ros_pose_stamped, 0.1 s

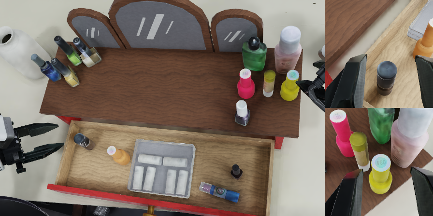R 330 -264 207, 55 60 -58, 73 -68 -1, 31. L 258 169 118, 43 -80 -42, -88 -48 1, 35. Camera 95 -189 709, 34 25 -91, 9 -97 -23
right_pose: {position: {x: 0.3300, y: -0.2642, z: 0.2071}, orientation: {x: -0.814, y: -0.355, z: -0.420, w: 0.188}}
right_gripper: {position: 0.0313}
left_pose: {position: {x: 0.2575, y: 0.1690, z: 0.1182}, orientation: {x: 0.726, y: -0.429, z: 0.460, w: 0.277}}
left_gripper: {position: 0.0346}

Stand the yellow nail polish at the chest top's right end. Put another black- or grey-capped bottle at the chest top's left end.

right_pose: {position: {x: 0.3301, y: -0.2641, z: 0.2071}, orientation: {x: -0.814, y: -0.355, z: -0.420, w: 0.188}}
right_gripper: {position: 0.0323}
left_pose: {position: {x: 0.2601, y: 0.1651, z: 0.1050}, orientation: {x: 0.726, y: -0.429, z: 0.460, w: 0.277}}
left_gripper: {position: 0.0356}
